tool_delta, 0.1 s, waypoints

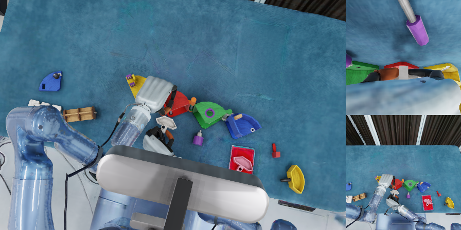R -32 1065 147, 27 63 73, -94 2 33, 14, tips 4 103 105, -8 118 132, -13 79 74, -29 85 66, -47 88 59. L -8 940 212, 47 87 -19, 39 -1 92, 23, tips -2 102 111, 15 126 134, 23 76 92, 36 81 76, 55 87 71. Camera 1103, 0 98 18, 100 0 0

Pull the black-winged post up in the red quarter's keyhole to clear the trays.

R500500500500500500486t500500500l500500500 L498501497500500501477t500500500m500500500
